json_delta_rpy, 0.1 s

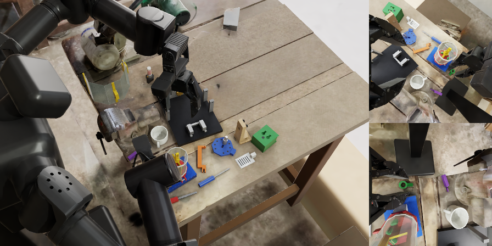R 272 -122 23, 3 34 -94, 100 -9 -1, 35. L 451 -12 172, -6 -23 -97, -61 78 -15, 84. Camera 103 -640 1211, 27 47 -84, 87 -49 0

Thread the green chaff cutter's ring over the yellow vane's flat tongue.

{"right": {"rotation": {"roll": -0.1, "pitch": -0.1, "yaw": 0.0}, "grip": 0.30}}
